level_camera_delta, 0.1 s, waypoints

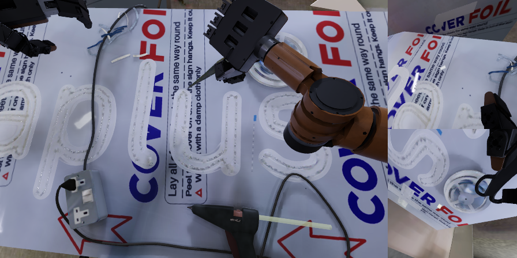R 94 483 345, 42 89 15, 7 13 -99, 25, tips -91 -76 147, -109 -127 141, -58 -110 139, -37 -91 42, -19 -109 35. L -402 421 391, -24 96 16, 50 -2 86, 98, tips -94 63 158, -137 165 149, -114 188 147, -37 91 41, -19 109 34. Camera 558, -7 97 25, 100 7 0

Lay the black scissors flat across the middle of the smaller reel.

R596500528500510499497t499499500i500499501m500500500r500500500l500500500 L499500500500500500499t500500500i500501501m500500500r500500501l500500500
